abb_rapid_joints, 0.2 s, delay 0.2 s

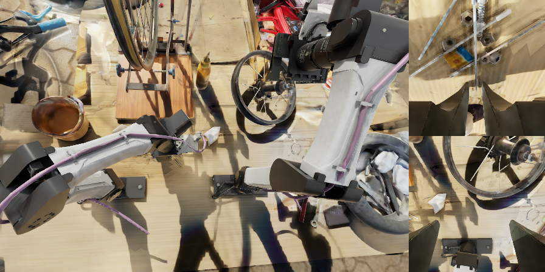R joints -12 87 114 -90 -5 -9, 275 -277 287, 48 0 -88, -2 -100 -1, 87. L joints -52 81 43 -47 4 34, 131 73 3, 1 -13 -99, -100 -7 0, 16. Camera -6 0 712, 26 -13 -96, -3 -99 12
T_ROB_R: MoveAbsJ [-11.6,87.0,114.5,-89.6,-5.5,-9.2], vmax, fine, tool0;
T_ROB_R: g_MoveTo 87.0;
T_ROB_L: MoveAbsJ [-52.4,80.5,43.1,-46.5,4.0,33.6], vmax, fine, tool0;
T_ROB_L: g_MoveTo 15.6;

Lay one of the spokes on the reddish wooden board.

T_ROB_L: MoveAbsJ [-52.3,82.1,40.9,-43.0,4.0,33.5], vmax, fine, tool0;
T_ROB_L: g_MoveTo 14.5;
